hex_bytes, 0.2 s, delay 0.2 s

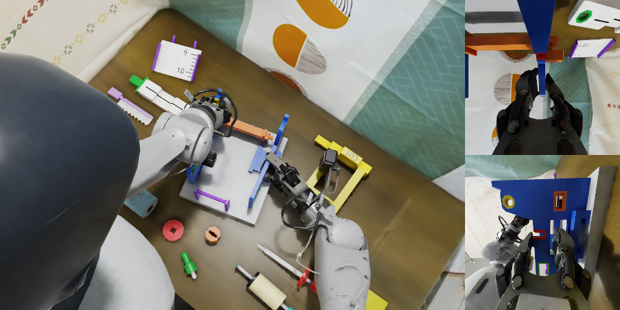R 85 1016 350, -62 0 78, -1 100 -1, 39. L -35 975 478, 25 71 65, -93 -1 36, 11. Camera 1105, 0 94 33, 100 0 0

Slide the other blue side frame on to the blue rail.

8037F380880E7E97F0FFF7FD801803800800800FFF
